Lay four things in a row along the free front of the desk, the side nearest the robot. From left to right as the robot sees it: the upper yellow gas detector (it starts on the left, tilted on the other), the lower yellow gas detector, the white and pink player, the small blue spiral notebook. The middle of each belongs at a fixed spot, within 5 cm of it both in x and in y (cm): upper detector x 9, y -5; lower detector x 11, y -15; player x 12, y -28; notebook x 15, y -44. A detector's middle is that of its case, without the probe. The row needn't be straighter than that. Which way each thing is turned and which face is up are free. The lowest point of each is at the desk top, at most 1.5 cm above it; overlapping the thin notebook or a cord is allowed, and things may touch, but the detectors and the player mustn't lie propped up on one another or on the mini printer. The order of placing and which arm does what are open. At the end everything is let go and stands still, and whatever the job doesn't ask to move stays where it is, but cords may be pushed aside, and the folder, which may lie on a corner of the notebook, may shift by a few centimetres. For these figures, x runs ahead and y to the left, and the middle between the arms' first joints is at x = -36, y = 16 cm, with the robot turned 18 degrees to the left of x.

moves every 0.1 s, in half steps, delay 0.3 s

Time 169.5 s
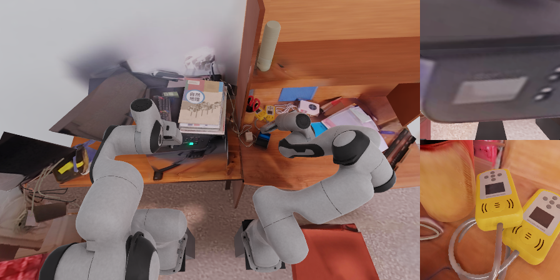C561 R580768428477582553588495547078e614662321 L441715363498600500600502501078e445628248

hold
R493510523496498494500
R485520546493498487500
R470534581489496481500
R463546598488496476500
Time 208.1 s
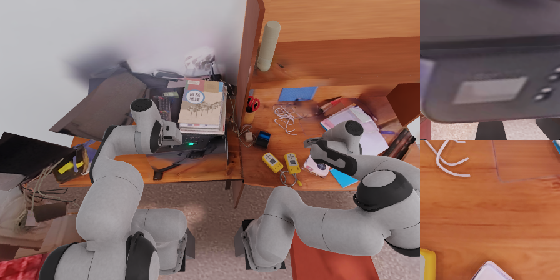C561 R633757384499597525600500505077e610644279 L441715363498600500600502501078e445628248

hold
hold
hold
hold
hold
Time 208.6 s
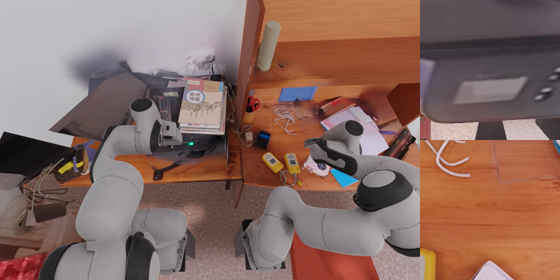C561 R633757384499597525600500505077e610644279 L441715363498600500600502501078e445628248

done
